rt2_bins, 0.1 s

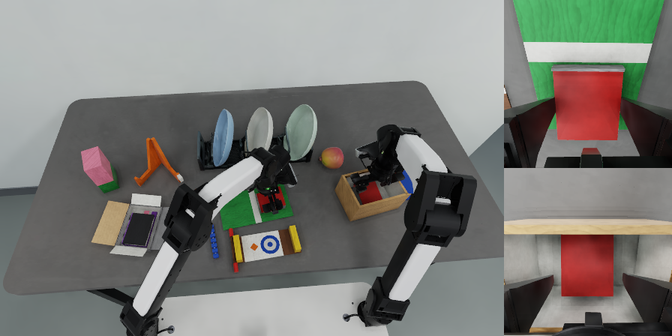R 351 -375 66, -2 0 -100, -21 98 0, 85. L 350 -54 26, 3 -14 -99, 99 17 1, 70. Camera -85 25 878, 55 -3 -83, -6 -100 -1

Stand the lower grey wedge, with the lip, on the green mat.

0 128 128 123 128 128 128 7 128 128 127 128 128 128 95
